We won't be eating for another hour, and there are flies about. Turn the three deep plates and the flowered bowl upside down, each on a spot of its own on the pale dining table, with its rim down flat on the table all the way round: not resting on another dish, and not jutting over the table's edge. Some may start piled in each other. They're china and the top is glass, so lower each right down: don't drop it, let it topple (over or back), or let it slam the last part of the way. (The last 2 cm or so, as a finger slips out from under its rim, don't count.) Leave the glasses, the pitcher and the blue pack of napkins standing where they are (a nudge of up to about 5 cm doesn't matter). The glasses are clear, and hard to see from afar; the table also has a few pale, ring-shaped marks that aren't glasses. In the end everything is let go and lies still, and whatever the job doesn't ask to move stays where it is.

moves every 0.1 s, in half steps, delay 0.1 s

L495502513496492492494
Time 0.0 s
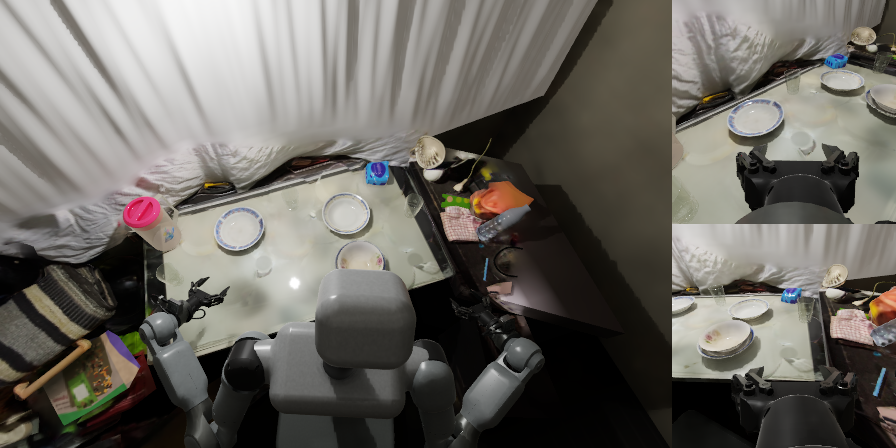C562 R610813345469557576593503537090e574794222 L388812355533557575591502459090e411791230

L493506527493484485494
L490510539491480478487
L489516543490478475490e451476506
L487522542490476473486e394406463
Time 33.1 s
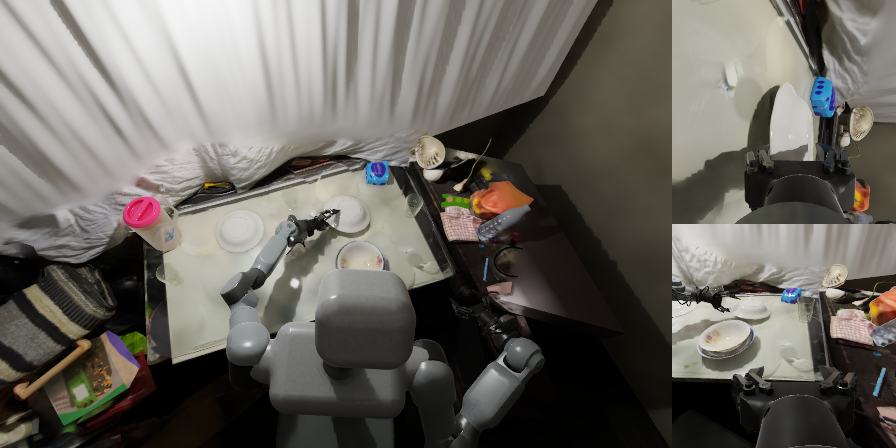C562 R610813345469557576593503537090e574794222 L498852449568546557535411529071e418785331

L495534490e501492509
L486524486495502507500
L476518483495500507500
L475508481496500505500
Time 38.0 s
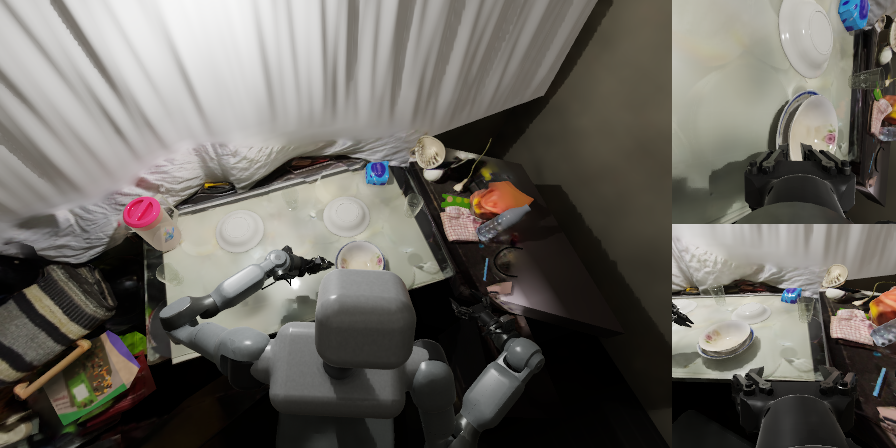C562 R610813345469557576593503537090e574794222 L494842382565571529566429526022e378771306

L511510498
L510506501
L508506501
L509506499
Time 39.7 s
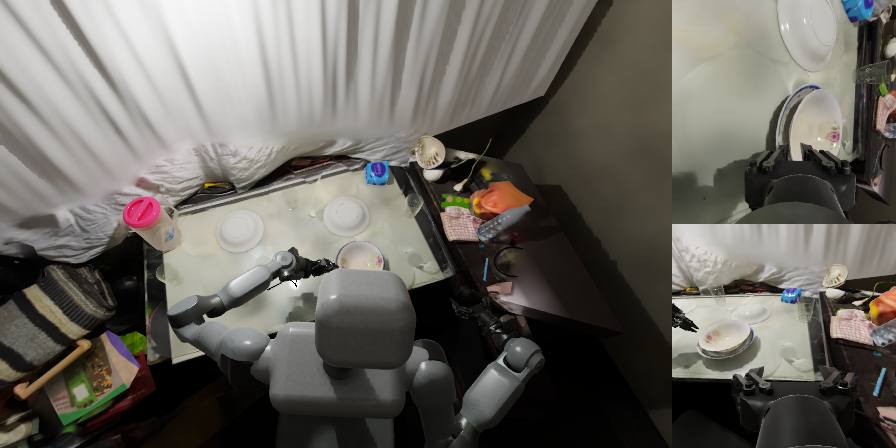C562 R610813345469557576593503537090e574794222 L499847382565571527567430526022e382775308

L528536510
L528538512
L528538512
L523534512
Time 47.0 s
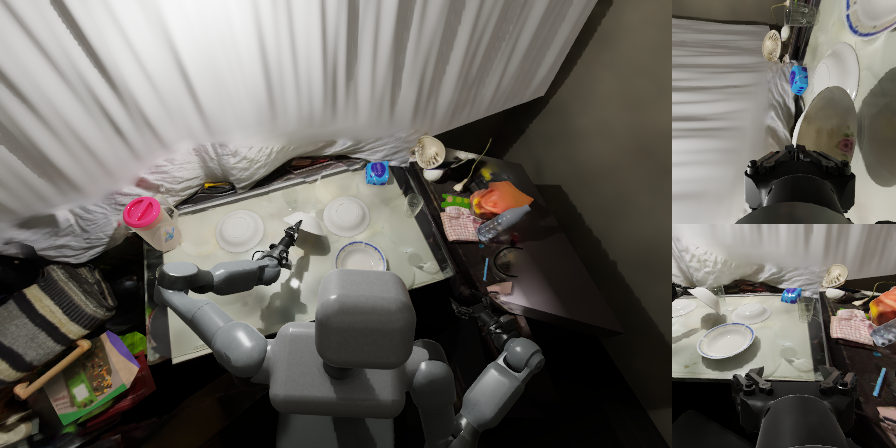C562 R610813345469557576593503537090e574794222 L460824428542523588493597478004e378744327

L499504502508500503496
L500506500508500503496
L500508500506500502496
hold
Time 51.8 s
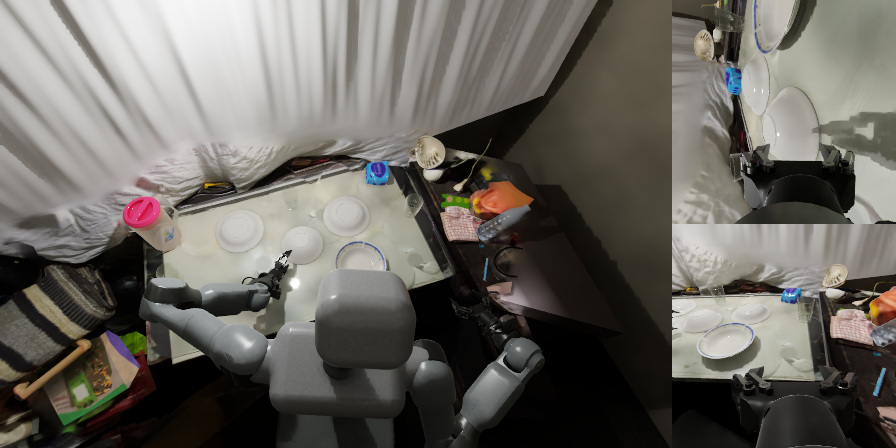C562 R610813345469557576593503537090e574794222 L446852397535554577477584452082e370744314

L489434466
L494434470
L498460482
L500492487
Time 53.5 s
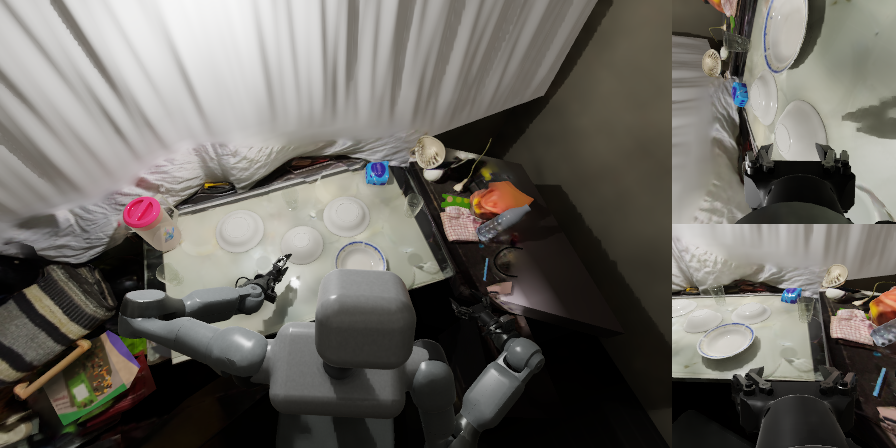C562 R610813345469557576593503537090e574794222 L450840387542556572472583452068e364737304

L559500476497524501488
L560500479500524500480
L566504475499526502482e508514513
L556504479497522501488e507514511
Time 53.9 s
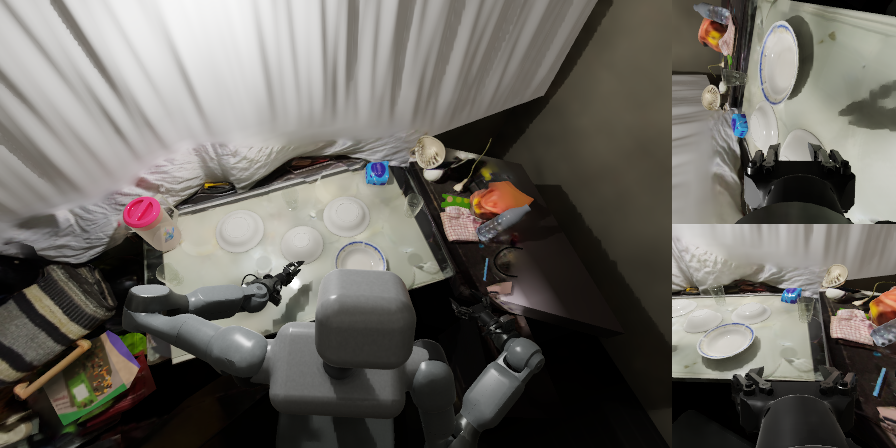C562 R610813345469557576593503537090e574794222 L463841382554557562462582457042e365737308

L557504482497522501484
L564508480499526502486
L557508484499524502491
L555516488499524502500
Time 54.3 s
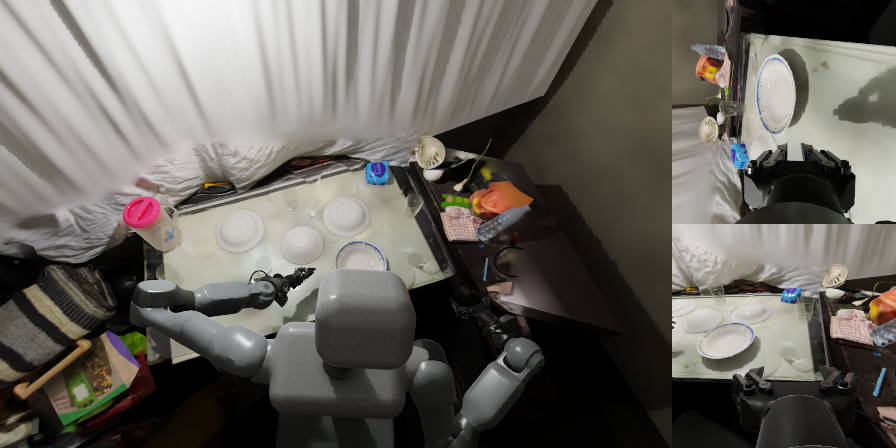C562 R610813345469557576593503537090e574794222 L475842377563559550454581462023e368740312

L558518493501524503500
L553518495501522503500
L528510499499512502500e512514515
L521512507499506502500e511518510
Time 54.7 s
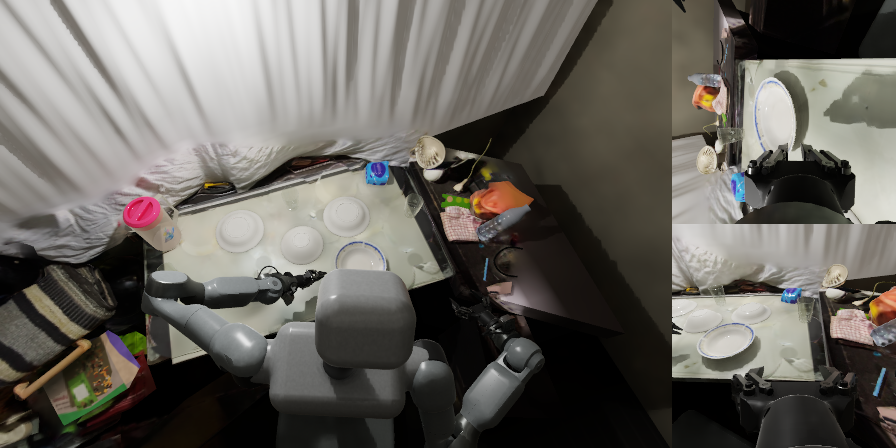C562 R610813345469557576593503537090e574794222 L486846374569560539448580470022e373742320

L525514509500506500500
L526514509502506501500
L518512509
L517510506500504500500
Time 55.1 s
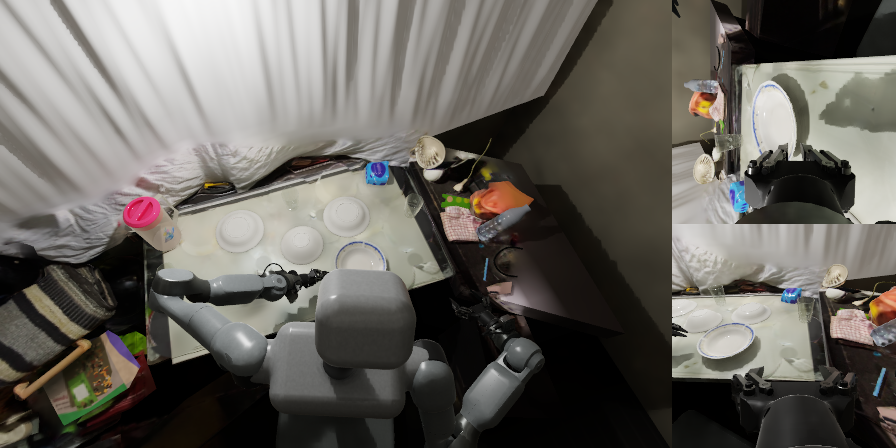C562 R610813345469557576593503537090e574794222 L490848375570561537446579471022e375745322

L515508505
L512504508
L511504506500502500500
L509504505
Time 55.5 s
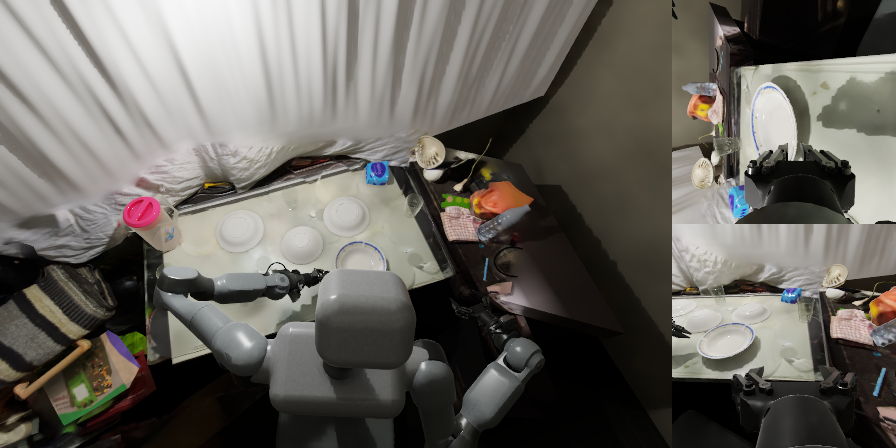C562 R610813345469557576593503537090e574794222 L493850376571561535446579472022e377747325

L509504505502502501500
L511504504
L508502503
L503500503
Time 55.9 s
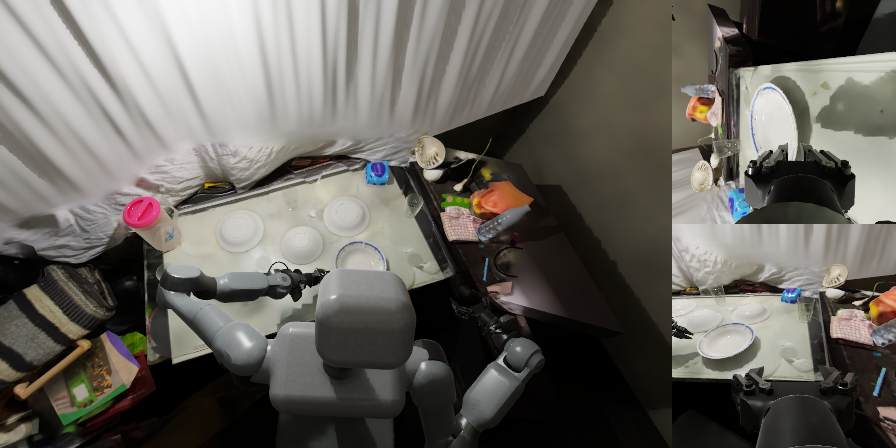C562 R610813345469557576593503537090e574794222 L494851376571561535445579473022e378747326

hold
hold
L503498503
L503498503
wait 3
L513510507
L528520512
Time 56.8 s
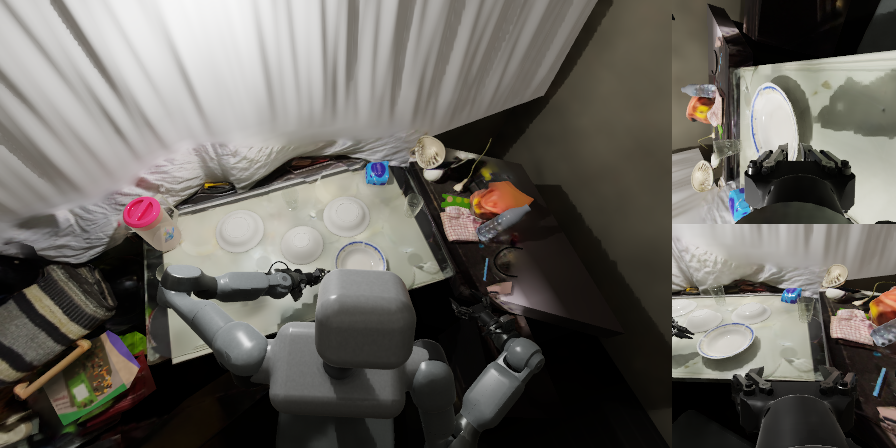C562 R610813345469557576593503537090e574794222 L495851377571561535445579473022e379748327

L535526516
L532528518
L531530519
L531532519
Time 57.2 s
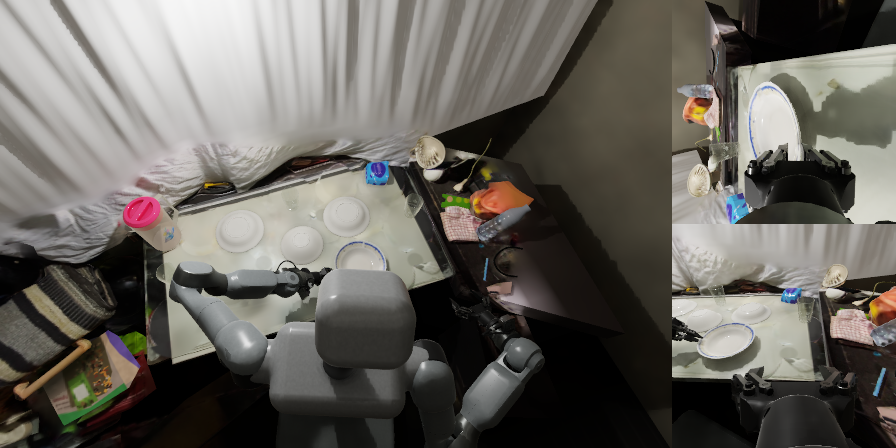C562 R610813345469557576593503537090e574794222 L502857380571561535445579473022e385753332

L529528519
L524526517
L513514511e511520500
L501512503500502500477e501514492
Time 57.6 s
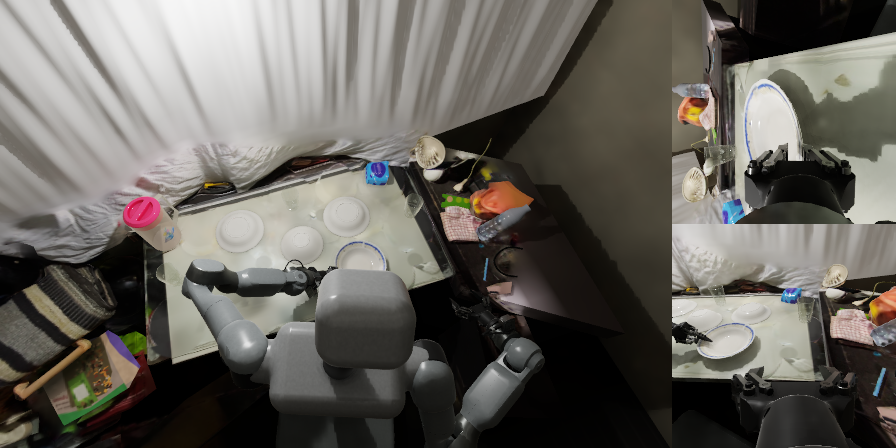C562 R610813345469557576593503537090e574794222 L508862383571561535445579473022e391757335

L496514499498500499477
L495508502500498500487
L494508498499500502493
L494482498499500502493
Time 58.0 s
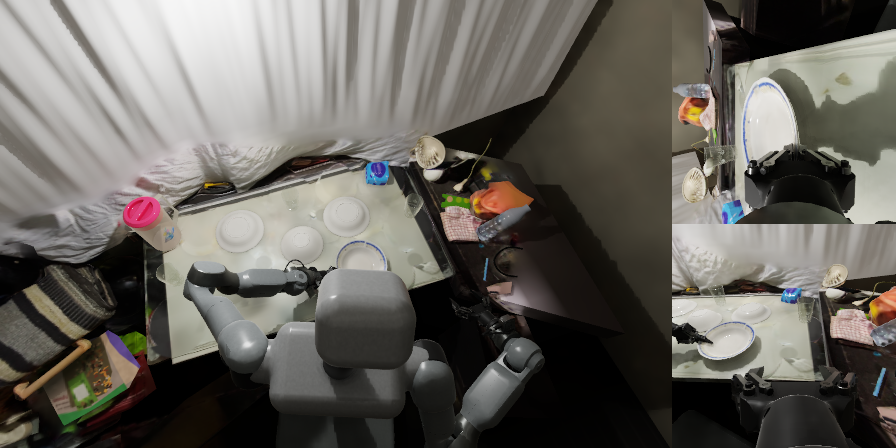C562 R610813345469557576593503537090e574794222 L508862384572560534446580473007e391759334

L494458498499500502493
L498462499
L509474503
L506488502
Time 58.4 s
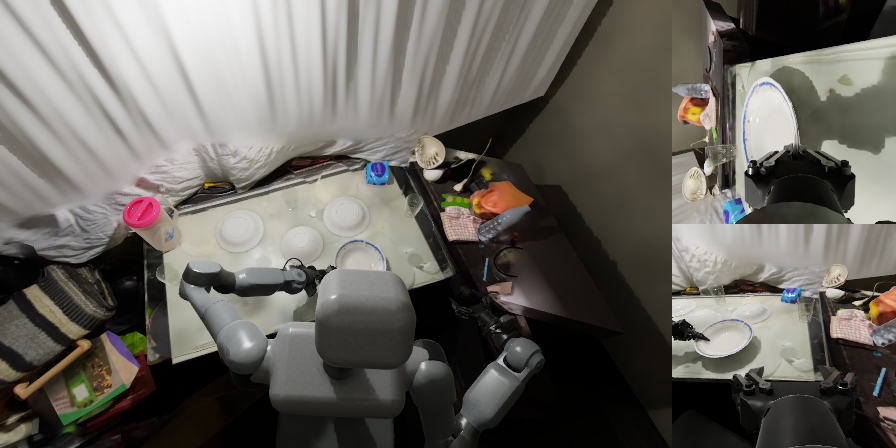C562 R610813345469557576593503537090e574794222 L507859383571562534444579473007e389756334

L503490503
L503490503
L503492503
L503494503
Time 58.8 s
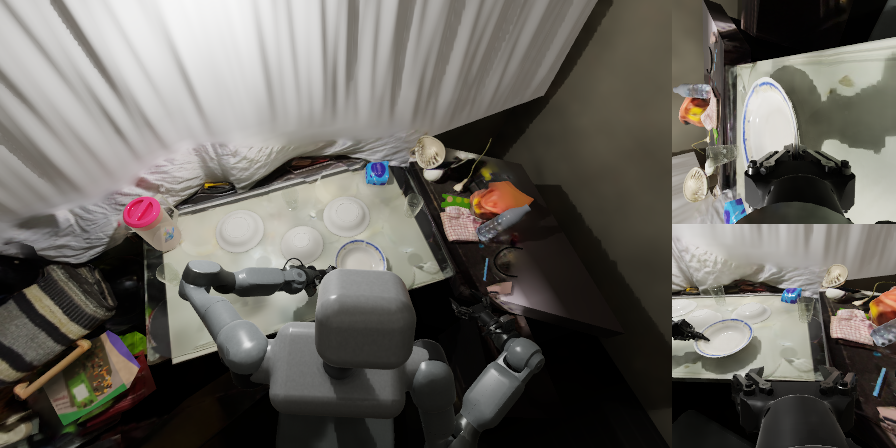C562 R610813345469557576593503537090e574794222 L507858383571562534445579473007e389756334

L501496503
L501498503
hold
hold
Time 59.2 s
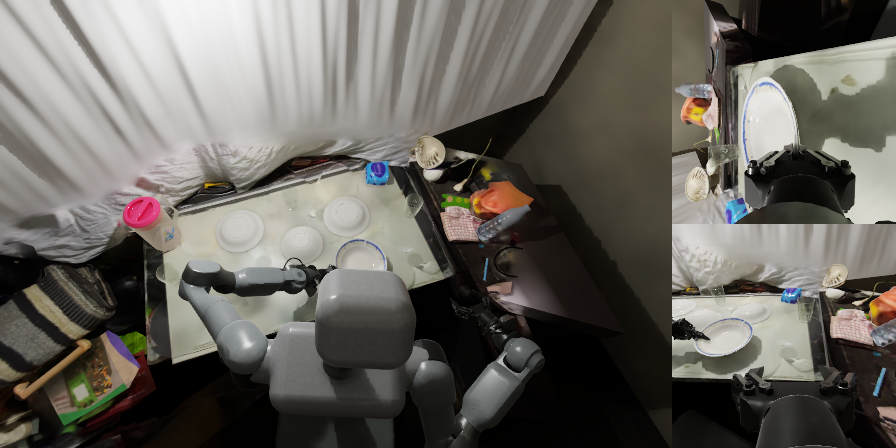C562 R610813345469557576593503537090e574794222 L507858383571561534445579473007e389756334

hold
L505488493488492498493
L507478486474484495493
L516468480470482494493
L518468479470480494493
L518468479469478491493
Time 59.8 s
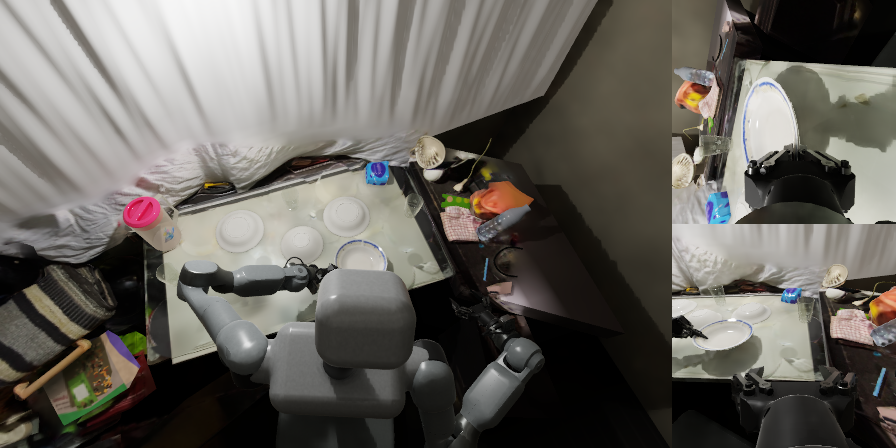C562 R610813345469557576593503537090e574794222 L509854380569565531452574453007e388755333

L520468479469478491493
L520472479471478492493
L524472479471480492493e498520487
L524472479469480491493e500524487
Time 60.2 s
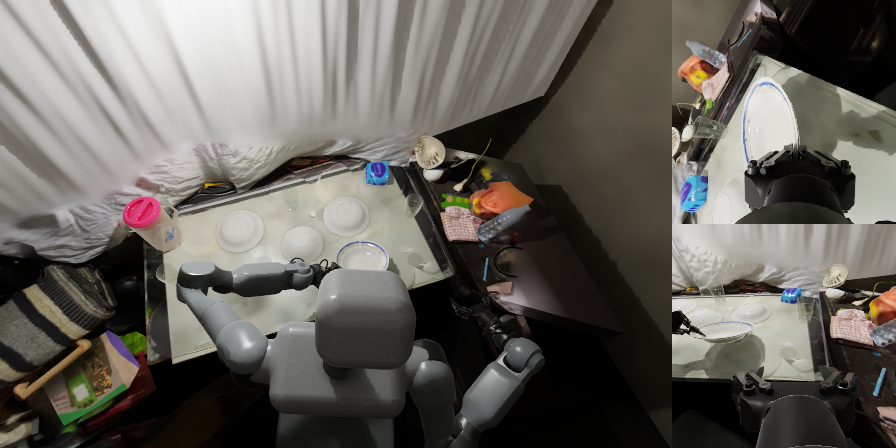C562 R610813345469557576593503537090e574794222 L512848377568568528466563430007e387756332

L525470483470476489493
L526470486472476490493
L529472483472478490493
L533470484472478490493
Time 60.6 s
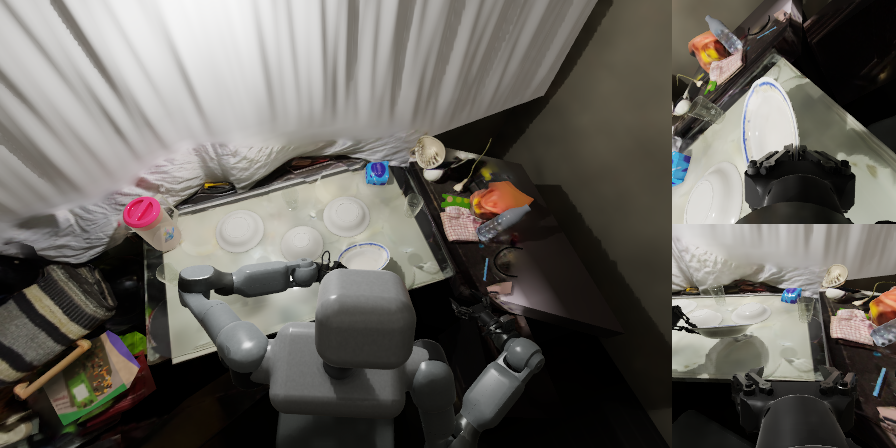C562 R610813345469557576593503537090e574794222 L516842375567569526484547413007e388760330

L532470486470478489493
L531468490472478488493
L530468494472478488493
L531468492472478488493
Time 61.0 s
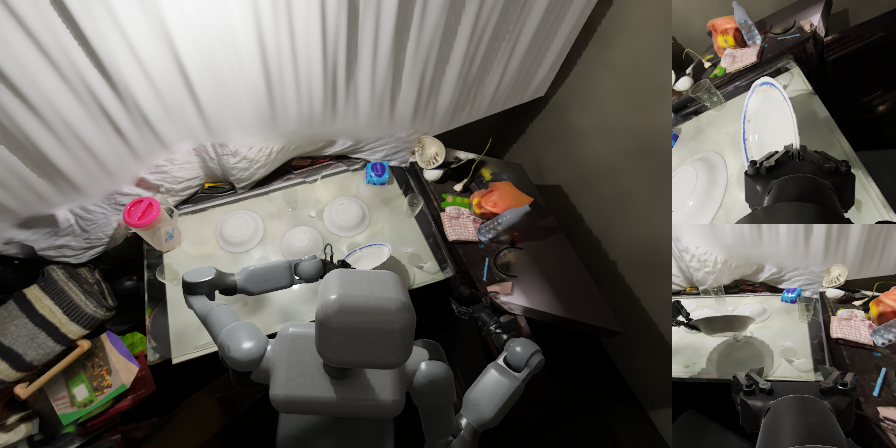C562 R610813345469557576593503537090e574794222 L521836374568570523504528404007e390764330

L532468494473478486493
L531468496471478486493
L528470499471476486493e513508507
L526470505473476486493e511500510
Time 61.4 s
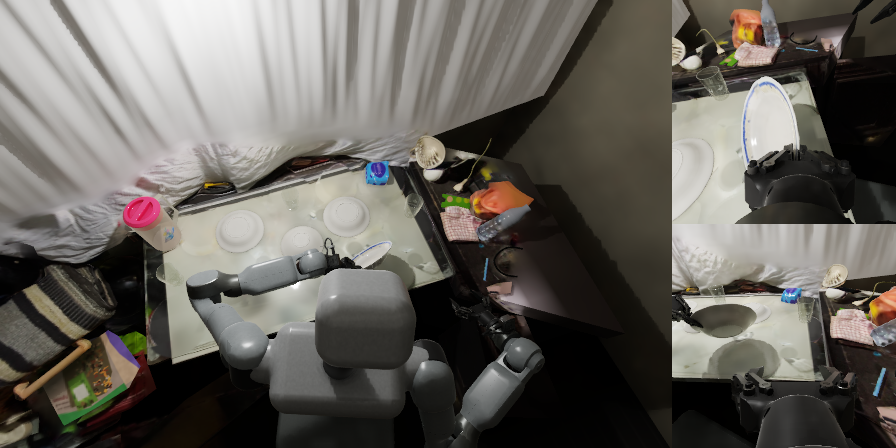C562 R610813345469557576593503537090e574794222 L527830373570568521523506403007e393769329

L523472506473478486493
L526472505472478484493
L523474506472478484493
L521476507472480484493e506498508
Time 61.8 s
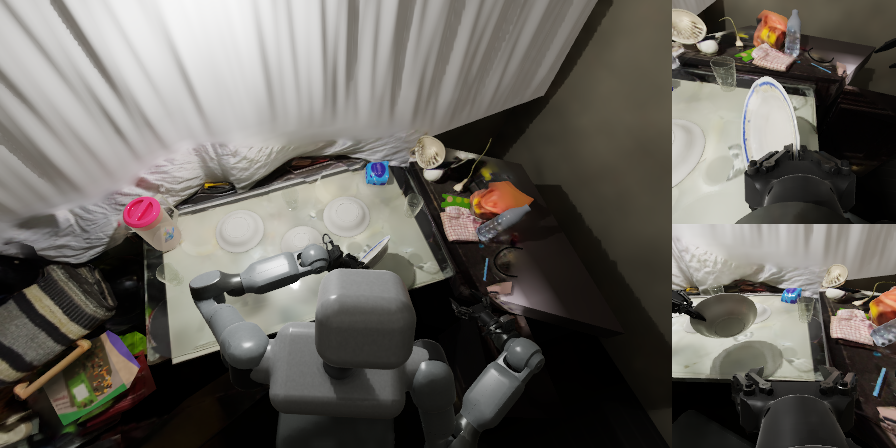C562 R610813345469557576593503537090e574794222 L531824375573565520539484410007e395771329

L519476511472480484493e505492510
L514480515472480484493
L514482514472480484493
L514482514471480481493e503498503
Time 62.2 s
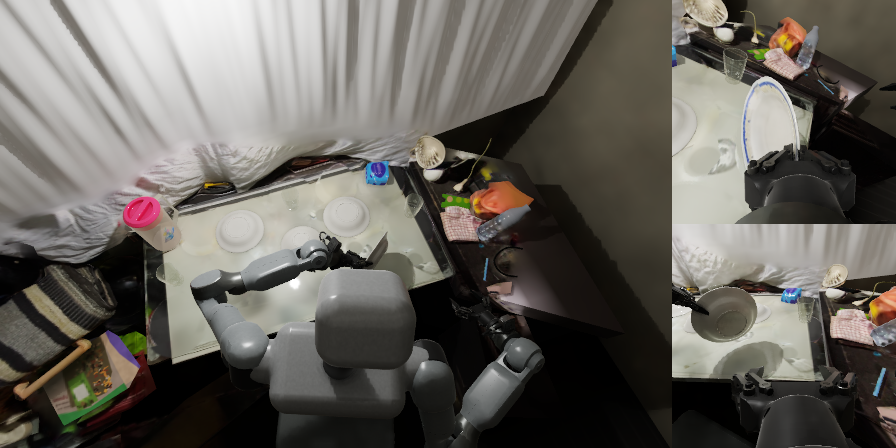C562 R610813345469557576593503537090e574794222 L534820377577561519550461422007e396771329

L514482514471482481493e499488508
L506490519472482484493
L503494520470482483493
L504494518469484481493e497492503
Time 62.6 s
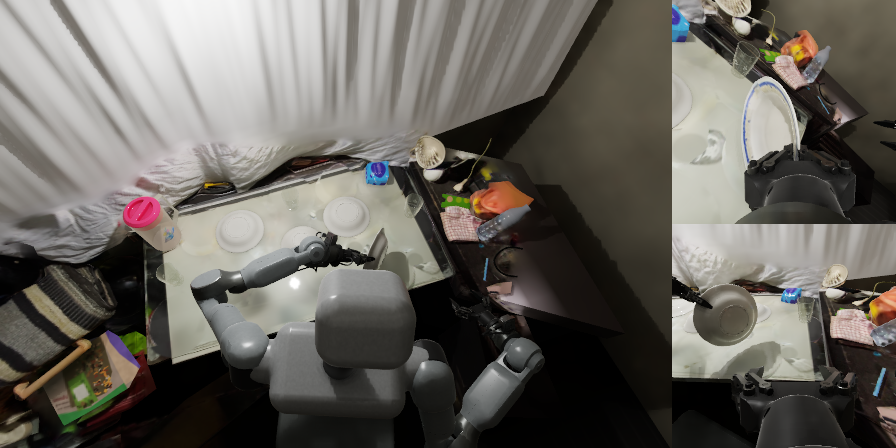C562 R610813345469557576593503537090e574794222 L536816380582555517553440441007e396771329

L505492521469484479493e495486509
L498498523471484481493
L494504523469486481493
L495504521467488480493
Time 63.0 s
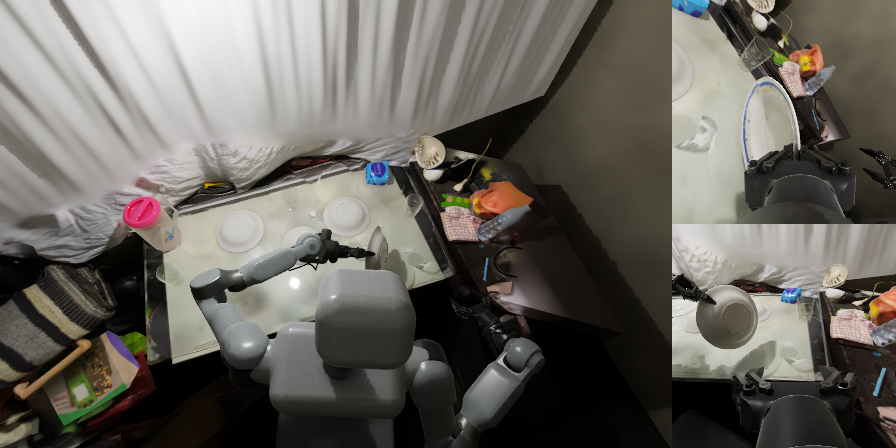C562 R610813345469557576593503537090e574794222 L536815384587547515549421462007e396771330

L496506524467486480493e501496504
L496510522467488478493e502494507
L491518520471492481493
L490518516481494489493
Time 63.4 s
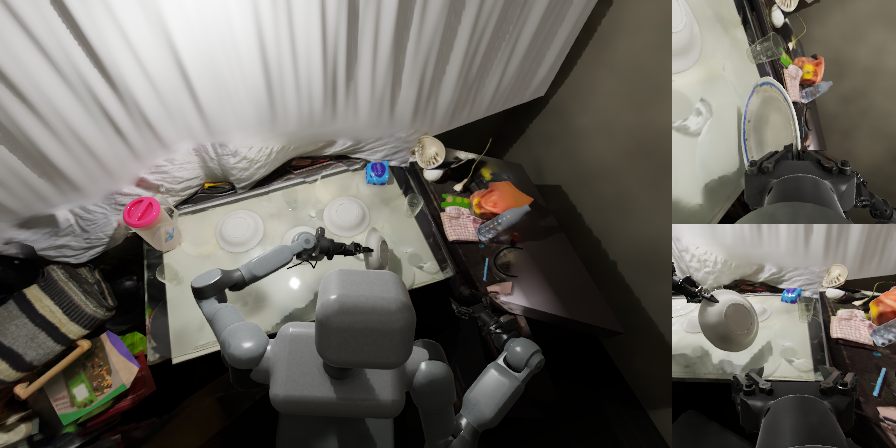C562 R610813345469557576593503537090e574794222 L534817389592538513539409486007e396771329

L497514508488496492493
L502508505489496490493e502490511
L503508503491498490493e503484516
L499510504494500494493
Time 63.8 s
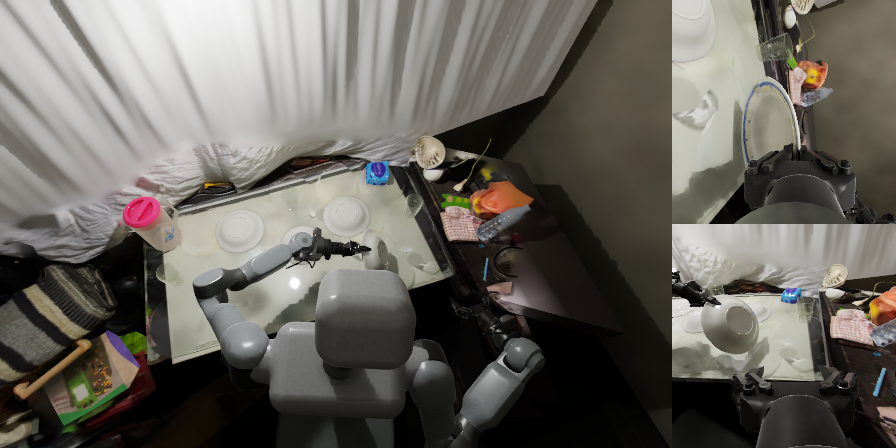C562 R610813345469557576593503537090e574794222 L533820391593534513534406496007e397772330

L499506504494498494493
L502504501494498494493
L503506499492498493493e504486514
L504504501492498493493e504482518
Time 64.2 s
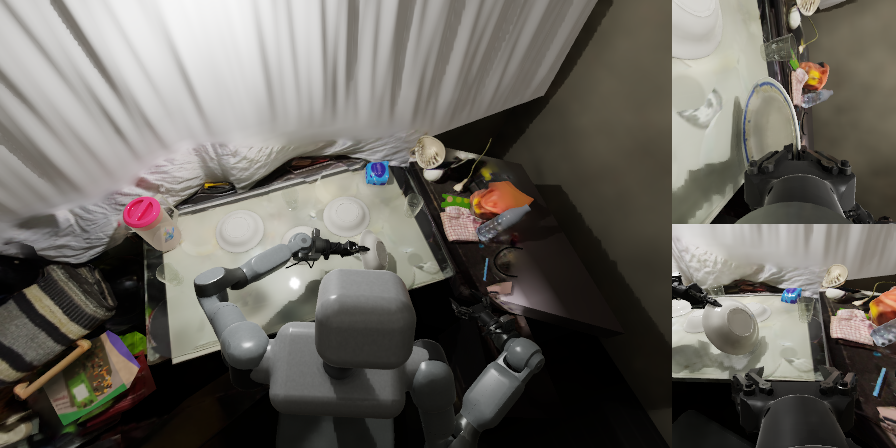C562 R610813345469557576593503537090e574794222 L532822392594532512532405501007e397771331

hold
hold
L505494498
L505494498
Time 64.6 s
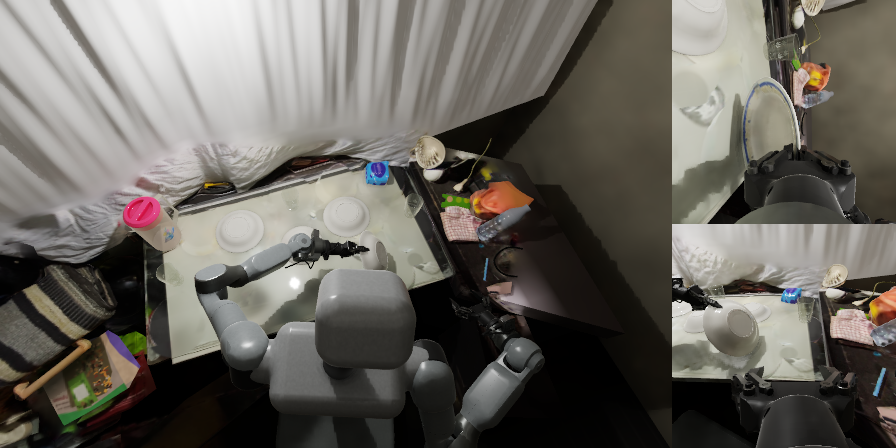C562 R610813345469557576593503537090e574794222 L532823392594531512531405503007e398769333

L503498499
hold
hold
hold
